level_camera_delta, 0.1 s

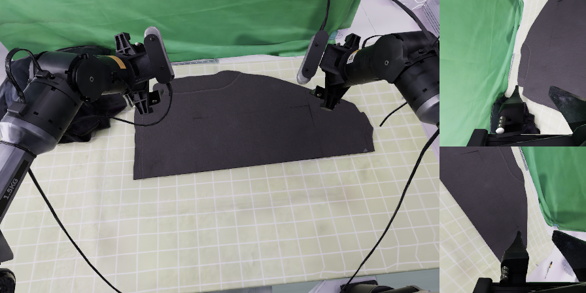R 217 465 375, -13 85 50, 35 -43 83, 60. L -135 440 360, 24 75 61, 25 56 -79, 60. Camera 675, 0 91 42, 100 0 0

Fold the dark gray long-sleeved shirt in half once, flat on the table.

R500489500504500501501 L500486500504500498501
